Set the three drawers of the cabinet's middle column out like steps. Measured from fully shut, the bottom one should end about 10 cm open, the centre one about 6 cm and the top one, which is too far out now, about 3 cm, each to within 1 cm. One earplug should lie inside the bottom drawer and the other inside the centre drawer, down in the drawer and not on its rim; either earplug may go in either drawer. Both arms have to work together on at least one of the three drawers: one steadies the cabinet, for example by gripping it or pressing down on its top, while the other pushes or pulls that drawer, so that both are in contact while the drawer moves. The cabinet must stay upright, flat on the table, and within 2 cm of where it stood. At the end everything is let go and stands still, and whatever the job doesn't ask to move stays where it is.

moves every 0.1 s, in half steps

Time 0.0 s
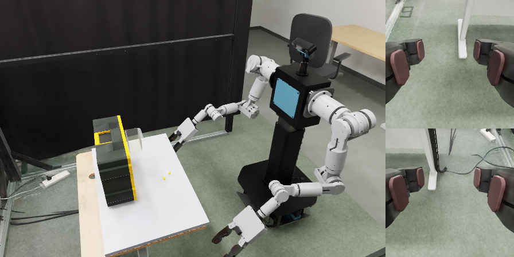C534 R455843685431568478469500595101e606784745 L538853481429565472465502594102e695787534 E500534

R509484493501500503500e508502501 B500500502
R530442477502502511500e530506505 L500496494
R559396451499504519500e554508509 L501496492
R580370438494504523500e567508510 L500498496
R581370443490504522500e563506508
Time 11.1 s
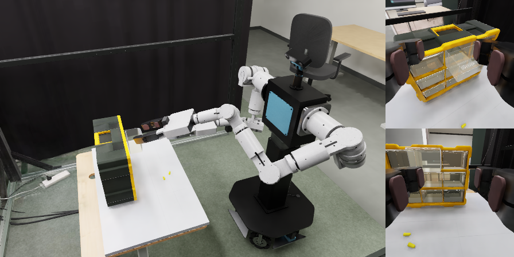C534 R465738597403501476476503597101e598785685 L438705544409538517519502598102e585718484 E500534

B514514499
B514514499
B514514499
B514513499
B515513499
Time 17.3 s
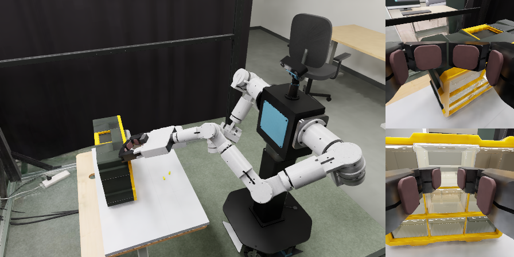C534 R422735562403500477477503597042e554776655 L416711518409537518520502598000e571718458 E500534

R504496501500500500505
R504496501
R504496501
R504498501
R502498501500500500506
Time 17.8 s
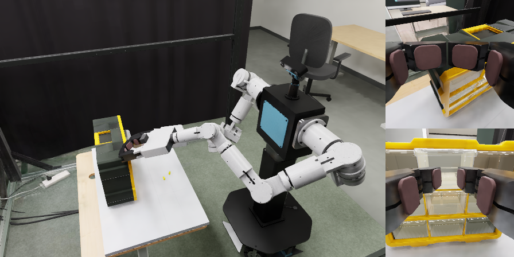C534 R423733563403500477477503597041e554776655 L416711518409537518520502598000e571718458 E500534

R502498501500500500505
R504496501
R504496501
R504498501
R504498501500500500506e492496506
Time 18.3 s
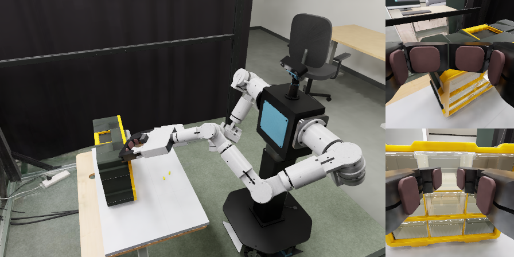C534 R424732563403500477477503597040e554776655 L416711518409537518520502598000e571718458 E500534

R504498501500500500505e490496505
hold
hold
hold
R500500500500500500505
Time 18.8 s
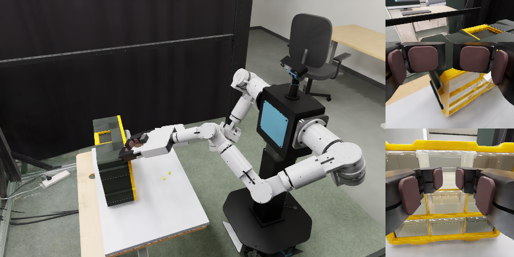C534 R425733563403500477477503597039e553776656 L416711518409537518520502598000e571718458 E500534

R500500500500500500508
hold
hold
hold
hold
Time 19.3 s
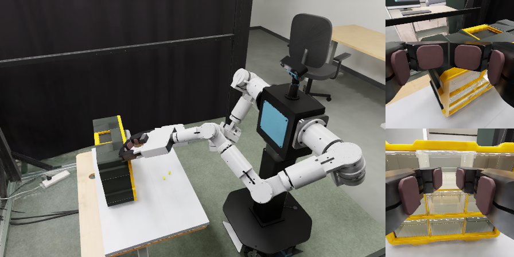C534 R425733563403500477477503597038e553776656 L416711518409537518520502598000e571718458 E500534

R500500500500500500506
hold
hold
hold
hold
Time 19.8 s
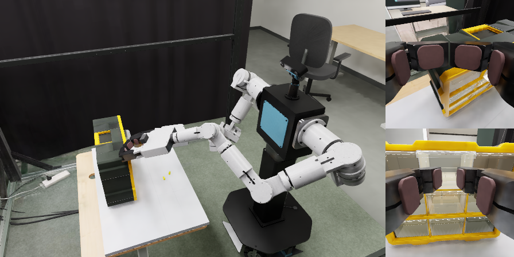C534 R425732563403500477477503597036e553776656 L416711518409537518520502598000e571718458 E500534

hold
R500500500500500500506
R500502500500500500505
hold
hold
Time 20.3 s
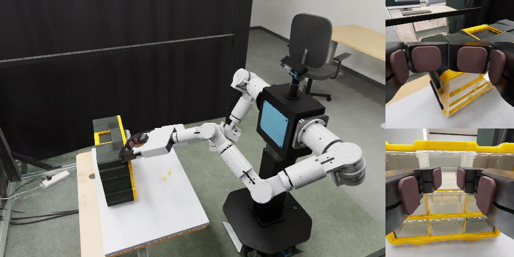C534 R425732563403500477477503597037e553776656 L416711518409537518520502598000e571718458 E500534

hold
R500500500500500500506
R500500500500500500505
hold
hold
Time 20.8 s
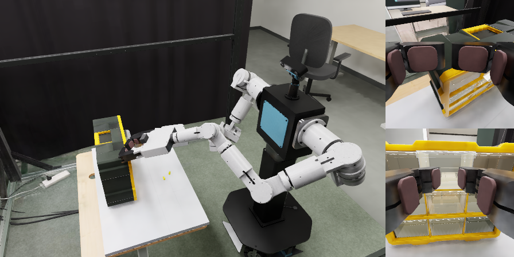C534 R425732563403500477477503597042e553776656 L416711518409537518520502598000e571718458 E500534

hold
hold
hold
R500500500500500500507
R500500500500500500506
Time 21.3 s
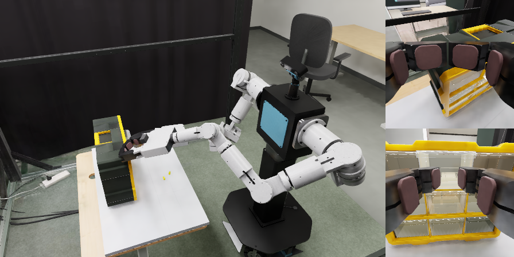C534 R425732563403500477477503597043e553776656 L416711518409537518520502598000e571718458 E500534

hold
hold
hold
hold
R500500500500500500505
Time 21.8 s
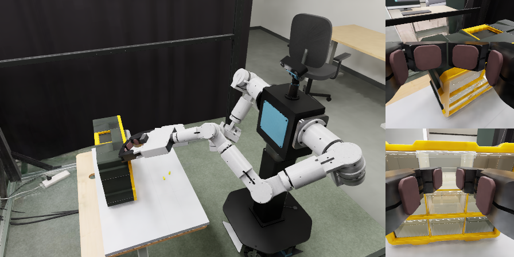C534 R425732563403500477477503597039e553776656 L416711518409537518520502598000e571718458 E500534

R500500500500500500506
hold
hold
hold
R500500500500500500505
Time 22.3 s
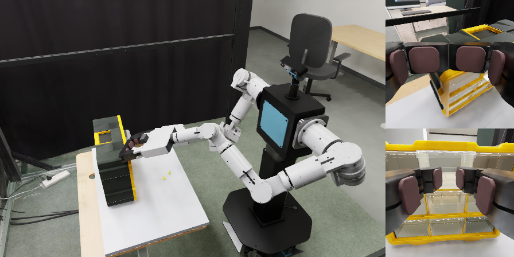C534 R425732563403500477477503597038e553776656 L416711518409537518520502598000e571718458 E500534

R500500500500500500506
R500500500500500500505
hold
hold
hold
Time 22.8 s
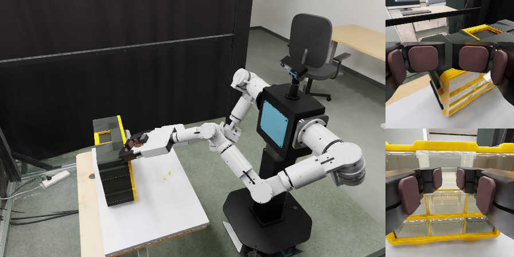C534 R425732563403500477477503597036e553776656 L416711518409537518520502598000e571718458 E500534

hold
R500500500500500500506
hold
hold
hold
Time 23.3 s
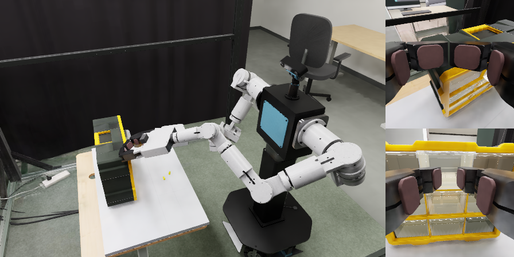C534 R425732563403500477477503597037e553776656 L416711518409537518520502598000e571718458 E500534

hold
R500502500500500500506
R500502500500500500506
hold
hold
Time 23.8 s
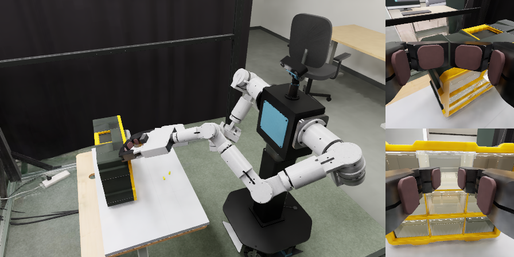C534 R425732563403500477477503597040e553776656 L416711518409537518520502598000e571718458 E500534

hold
hold
R500500500500500500506
R500500500500500500505
hold
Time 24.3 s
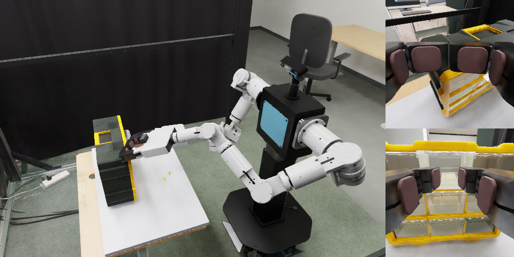C534 R425732563403500477477503597043e553776656 L416711518409537518520502598000e571718458 E500534

hold
hold
hold
R500500500500500500506
R500500500500500500506
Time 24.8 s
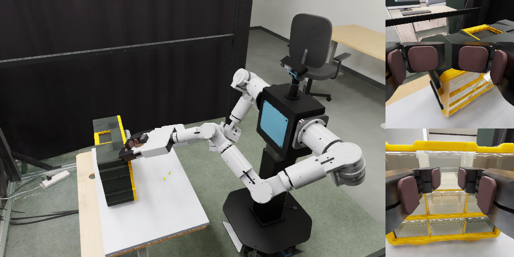C534 R425732563403500477477503597043e553776656 L416711518409537518520502598000e571718458 E500534

hold
hold
hold
hold
R500500500500500500506
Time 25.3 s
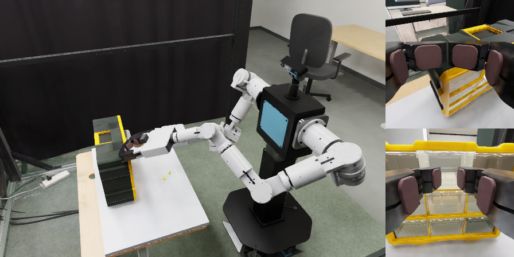C534 R425732563403500477477503597041e553776656 L416711518409537518520502598000e571718458 E500534

R500500500500500500505
hold
hold
hold
hold
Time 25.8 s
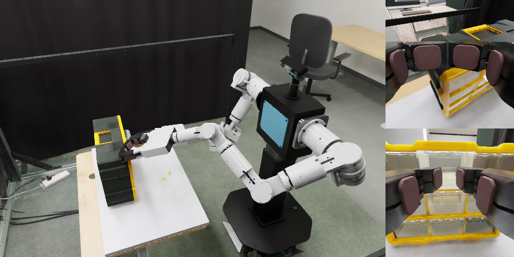C534 R425732563403500477477503597038e553776656 L416711518409537518520502598000e571718458 E500534

R500502500500500500506
R500502500500500500505
hold
hold
hold
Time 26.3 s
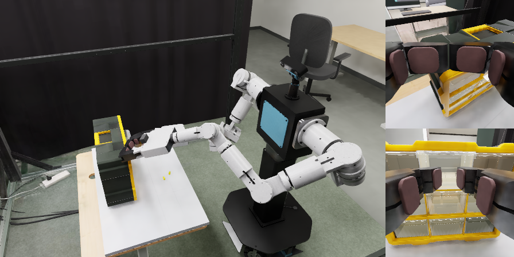C534 R425732563403500477477503597037e553776656 L416711518409537518520502598000e571718458 E500534

hold
R500500500500500500506
R500500500500500500505
hold
hold
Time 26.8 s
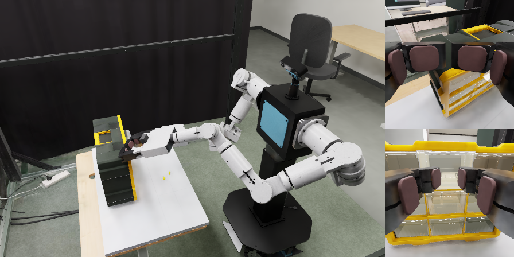C534 R425732563403500477477503597040e553776656 L416711518409537518520502598000e571718458 E500534

hold
hold
R500500500500500500505
R500500500500500500506
hold
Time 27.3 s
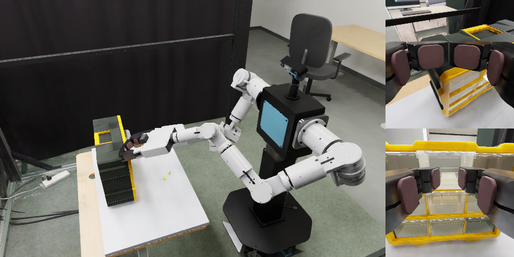C534 R425732563403500477477503597042e553776656 L416711518409537518520502598000e571718458 E500534

hold
hold
hold
R500500500500500500505
R500500500500500500505
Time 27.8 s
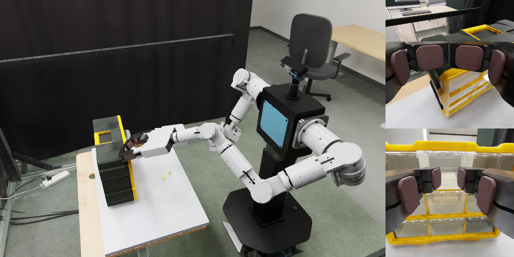C534 R425732563403500477477503597042e553776656 L416711518409537518520502598000e571718458 E500534

R500502500500500500505
hold
hold
hold
R501502496500500500505e496498501
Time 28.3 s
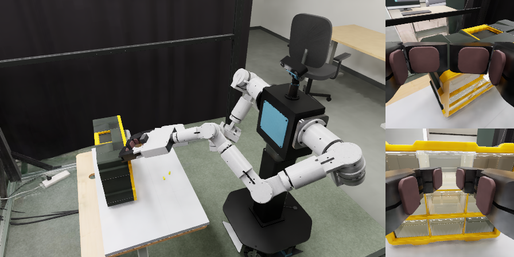C534 R425732563403500477477503597039e552776656 L416711518409537518520502598000e571718458 E500534

R506510483498498499506e487496506
R511518468497494501500e478492515
R515532457499492504500e469486527
R515548457501492504500e461482531
R513562462501494504500e456476535
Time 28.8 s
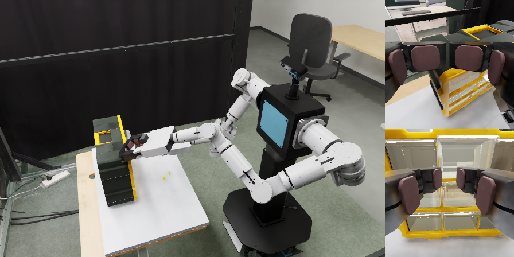C534 R429741553404497471471505596036e545772662 L416711518409537518520502598000e571718458 E500534

R511578470501494504500e455472537
R504588489503494503507e457472544
R498594506503494503505e459470545
R487596523e461470543
R482592538e464470540
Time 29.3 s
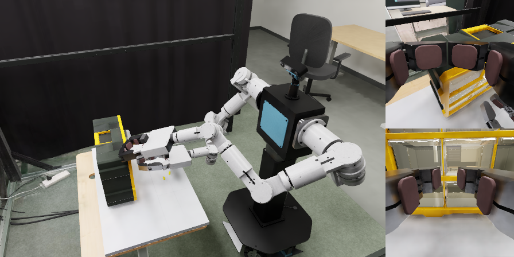C534 R428766553406496467467505594039e534765672 L416711518409537518520502598000e571718458 E500534

R480580544504498501500e471474539
R479566546e479478535
R483550541501500503505e485484524
R489530526501500503505e492490512
R494512511502500501505e496496505
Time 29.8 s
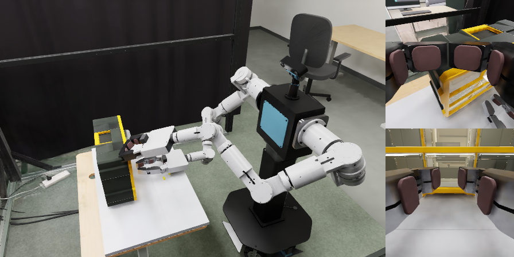C534 R424780563406496467466503594043e530760678 L416711518409537518520502598000e571718458 E500534

hold
hold
hold
R500500500500500500506
R500500500500500500506
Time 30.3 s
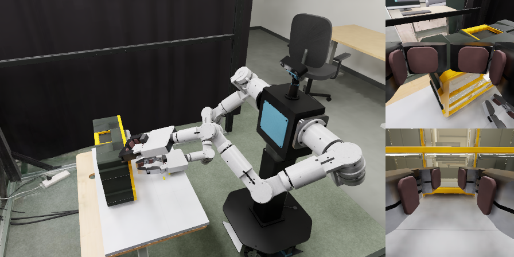C534 R424780563406495467466503594043e530760678 L416711518409537518520502598000e571718458 E500534

hold
hold
hold
R500500500500500500505
R500500500500500500506
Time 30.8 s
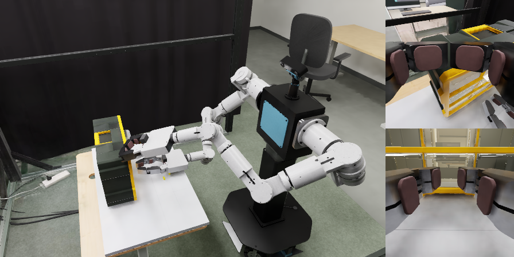C534 R424779563406495467466503594043e530760678 L416711518409537518520502598000e571718458 E500534

hold
hold
hold
hold
R492500499 L500502500
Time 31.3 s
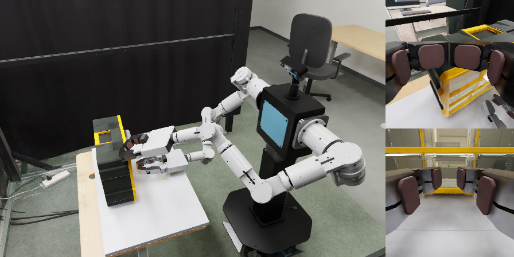C534 R424779563406495467466503594041e529760678 L416711518409537518520502598000e571718458 E500534

R484498496 L501506503
R483496494500500500496 L500508500
R485496495500500500494 L500506500
R485498495 L500504500
R491500497500500500508 L500506500
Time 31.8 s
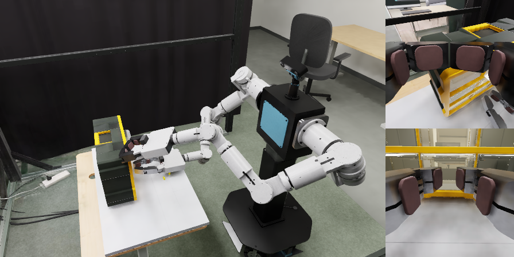C534 R420779562406495467466502594037e528759677 L416713518409537518520502598000e572719458 E500534

R492498497500500500505 L500504500
R491498497 L500504500
R489500496 L500504500
R491500497500500500505 L500504500
R492500497500500500507 L500504500
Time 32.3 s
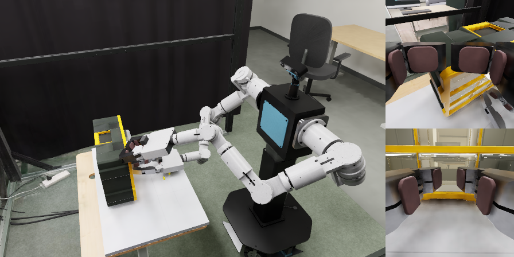C534 R417779561406495467466502594038e527758676 L416714517409538518520502598000e572719458 E500534

R494500498
R496498499 L500502500
R494500498
R495500496500500500508 L500504500
R494500498
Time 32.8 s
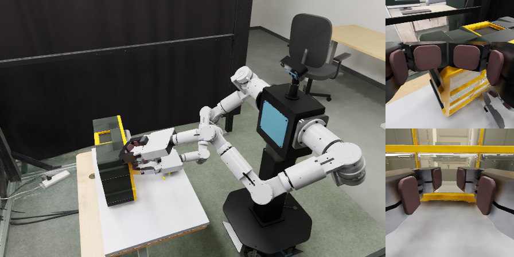C534 R416779561406495467466502594037e527758676 L416714517409537518520502598000e572719458 E500534

R494500498
R496500499 L500502500
R496500499500500500506 L500504500
R496500499500500500507
R496500499 Le501498492
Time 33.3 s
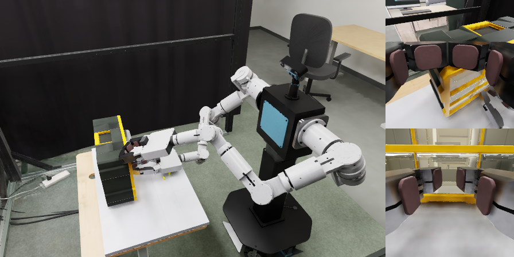C534 R415778560406495467466502594033e526757675 L416715518409537518520502598000e572720458 E500534

R494500498
R494500498500500500505 L500502500
R500500500500500500507 L500500500 B500500500
R500500500 L500500500
hold
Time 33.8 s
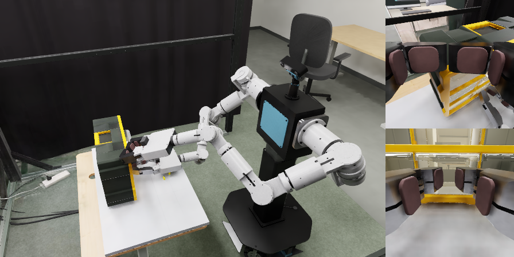C534 R414778560406495467466502594030e526757675 L416714518409537518520502598000e572720458 E500534

hold
R500500500500500500507
R498500499500500500506
R497502497
R495502496
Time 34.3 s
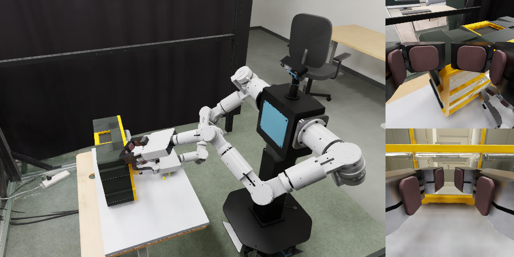C534 R414778560406495467466502594030e526757675 L416714518409537518520502598000e572720458 E500534

R494500498500500500505
R498500499500500500507
hold
hold
hold
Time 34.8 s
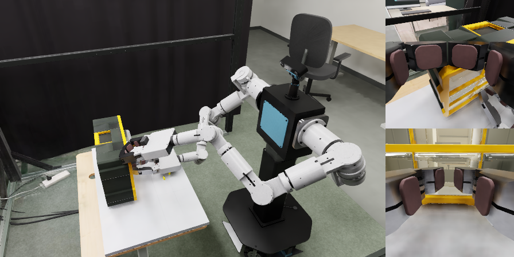C534 R413778560406495467466503594031e526757674 L416714518409537518520502598000e572720458 E500534

R500500500500500500506
R500500500500500500506
hold
hold
hold
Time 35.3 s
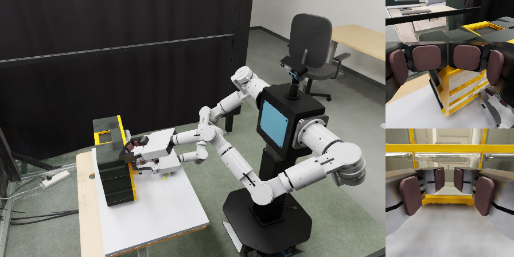C534 R413778560406495467466503594031e526757674 L416714518409537518520502598000e572720458 E500534

R500500500500500500508
R500496500500500500506
R499492502 L500502500
R500488500
R501486498500500500506
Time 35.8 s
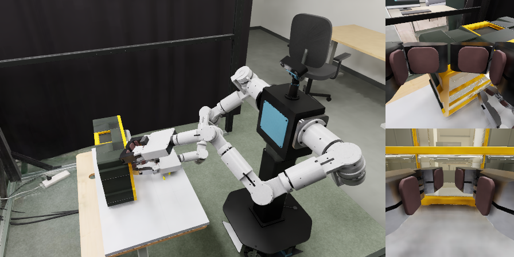C534 R414777559406496466466503594036e526757674 L416714518409537518520502598000e572720458 E500534

R511492504500500500507
R523498508
R524502509
R524502511
R526500509
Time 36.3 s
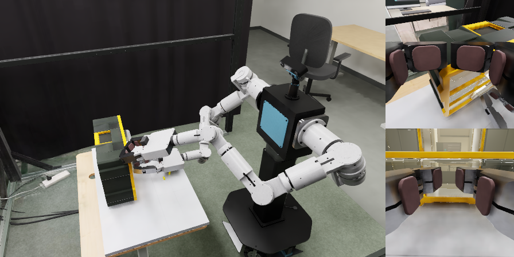C534 R419776560406496466466503594034e527758677 L416714518409537518520502598000e572720457 E500534

R524502509
R524502509
R526502509500500500505
R526502509
R526502509
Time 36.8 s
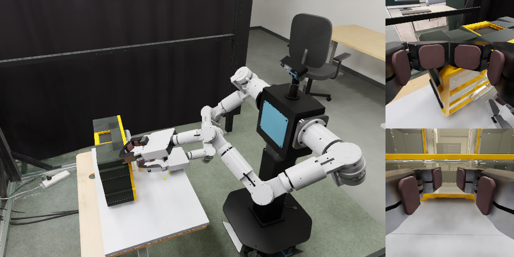C534 R426776563406496466466503594034e529759680 L416714518409537518520502598000e572720457 E500534

R526502509
R524502509
R524502509500500500508
R525502507
R526502509
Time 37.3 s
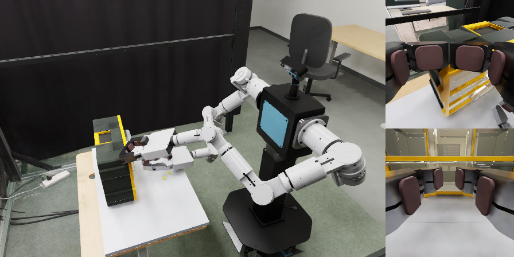C534 R433775566406495466466503594030e531761683 L416714518409537518520502598000e572720457 E500534

R526502509
R524502509500500500508
R524502509500500500506
R517502506
R511502504
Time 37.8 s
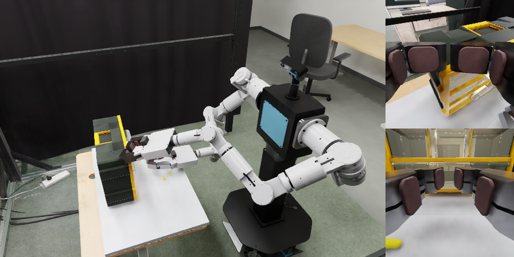C534 R438775568406495467466504594031e533762685 L416714518409537518520502598000e572720457 E500534

R506512502502500501505
R502522501502500501507
R500518500
R508508501
R518502504
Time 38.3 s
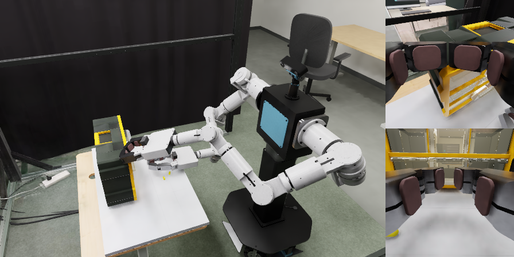C534 R439778569406495467467502594033e534763685 L416714518409537518520502598000e572720457 E500534

R517502506500500500508
R515502505
R515502505
R511502504
R508498503501500498505
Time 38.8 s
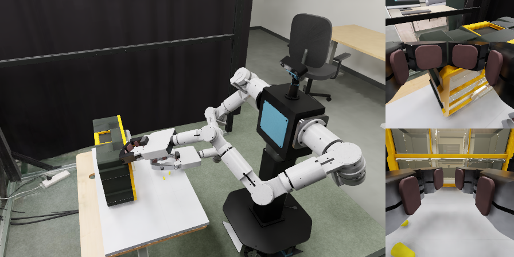C534 R443778569406495466466503594035e536764686 L416714518409537518520502598000e572720457 E500534

R508494503500500500507
R508492503
R506496502
R506496502
R506494502501500498508
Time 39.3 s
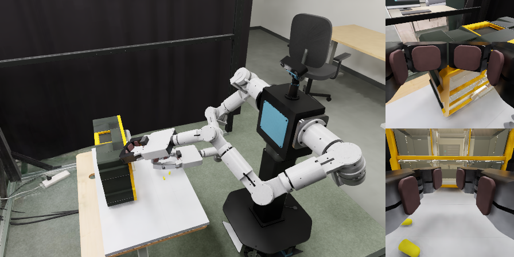C534 R446777570406495466466503594038e536764686 L416714518409537518520502598000e572720457 E500534

R504496501
R504496501
R504496501
R504496501500500500505
R504498501500500500506
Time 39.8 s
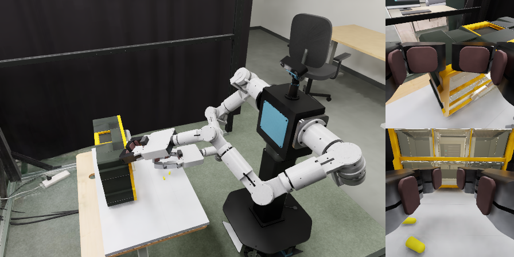C534 R447776570406496466466502594038e536764687 L416714518409537518520502598000e572720457 E500534

R504498501
R502498501
R504498501500500500505
R504496501500500500507
R504496501
